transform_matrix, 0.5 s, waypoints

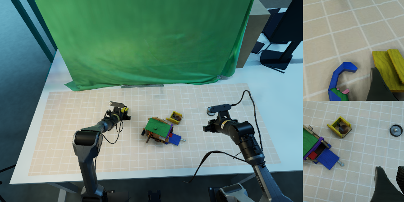R 271 -237 268, 57 11 -82, 20 -98 1, 21. L 489 216 21, 72 -22 -66, -29 -96 1, 33. Camera -112 33 1027, 56 0 -83, -2 -100 -2
right matrix: 0.798 0.204 0.567 0.271 0.170 -0.979 0.113 -0.237 0.578 0.006 -0.816 0.268; gripper: 0.021
left matrix: 0.637 -0.287 0.716 0.489 -0.181 -0.958 -0.222 0.216 0.749 0.012 -0.662 0.021; gripper: 0.033

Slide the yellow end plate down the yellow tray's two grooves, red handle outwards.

right matrix: 0.622 0.293 0.726 0.270 0.211 -0.956 0.205 -0.205 0.754 0.026 -0.656 0.252; gripper: 0.026
left matrix: 0.608 -0.248 0.755 0.485 -0.140 -0.969 -0.205 0.200 0.782 0.019 -0.623 0.084; gripper: 0.000
